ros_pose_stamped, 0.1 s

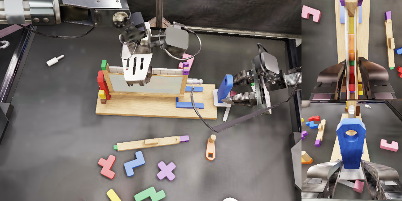R 177 -204 52, -6 87 -50, 100 7 0, 34. L 165 13 134, 0 -17 -99, -100 -5 1, 19. Camera -168 -42 699, 42 5 -90, 11 -99 -1
right_pose: {position: {x: 0.1774, y: -0.2037, z: 0.0521}, orientation: {x: -0.591, y: -0.632, z: -0.343, w: 0.367}}
right_gripper: {position: 0.0337}
left_pose: {position: {x: 0.1648, y: 0.0126, z: 0.1341}, orientation: {x: 0.721, y: -0.688, z: 0.057, w: 0.061}}
left_gripper: {position: 0.0189}

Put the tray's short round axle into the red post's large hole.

right_pose: {position: {x: 0.1774, y: -0.2035, z: 0.0522}, orientation: {x: -0.590, y: -0.632, z: -0.343, w: 0.367}}
right_gripper: {position: 0.0000}
left_pose: {position: {x: 0.1648, y: 0.0166, z: 0.1313}, orientation: {x: 0.721, y: -0.688, z: 0.053, w: 0.060}}
left_gripper: {position: 0.0000}
